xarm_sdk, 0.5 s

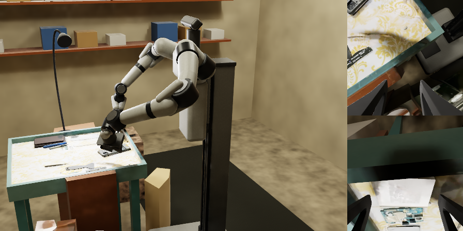R 364 -388 21, 18 1 -98, 0 100 1, 80. L 404 116 140, -27 -49 -83, -87 49 0, 40. Base. Camera 511 1542 812, -23 -91 -34, -97 25 0
right.set_servo_cartesian([363.6, -388.5, 21.0, 179.2, 10.3, 179.9])
right.set_gripper_position(757)
left.set_servo_cartesian([403.9, 115.7, 140.1, -179.7, -34.3, -119.5])
left.set_gripper_position(376)
base.move(0.0, 0.0, 0.0)

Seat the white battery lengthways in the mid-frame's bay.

right.set_servo_cartesian([361.9, -387.2, 13.8, 179.3, 10.1, 179.9])
right.set_gripper_position(756)
left.set_servo_cartesian([403.8, 115.7, 140.0, -179.7, -34.3, -119.4])
left.set_gripper_position(381)
